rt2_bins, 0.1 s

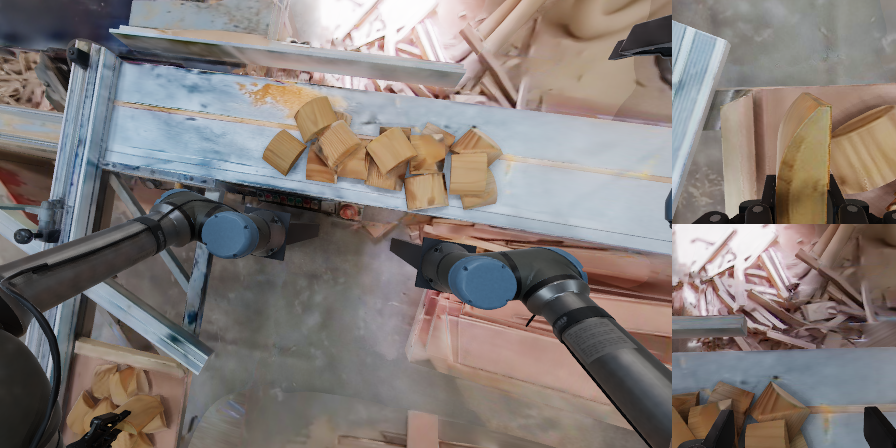R 377 -358 508, 45 1 -89, 0 -100 -1, 87. L -607 574 231, -7 1 -100, -100 1 7, 32. Camera 75 -2 857, 0 9 -100, 17 -98 -9

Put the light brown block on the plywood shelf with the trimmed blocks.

0 128 128 128 128 128 128 0 129 129 113 128 128 128 255
